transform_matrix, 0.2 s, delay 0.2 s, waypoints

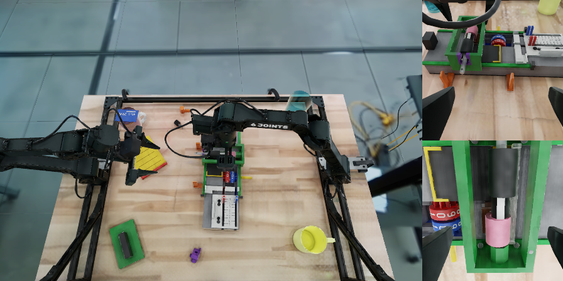R 72 -42 126, 0 -2 -100, 100 -6 0, 81. L 9 198 196, 1 -84 -54, -100 -1 -1, 80. Camera -262 10 937, 42 0 -91, 0 -100 -1
right matrix: 0.056 0.998 0.001 0.072 0.998 -0.056 -0.015 -0.042 -0.015 0.001 -1.000 0.126; gripper: 0.081
left matrix: 0.000 -1.000 0.015 0.009 -0.535 -0.012 -0.845 0.198 0.845 -0.008 -0.535 0.196; gripper: 0.080

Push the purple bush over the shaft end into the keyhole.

right matrix: 0.048 0.999 0.001 0.058 0.979 -0.047 0.199 -0.075 0.199 -0.009 -0.980 0.140
left matrix: 0.005 -1.000 0.017 0.009 -0.535 -0.017 -0.845 0.197 0.845 -0.005 -0.535 0.196; gripper: 0.081
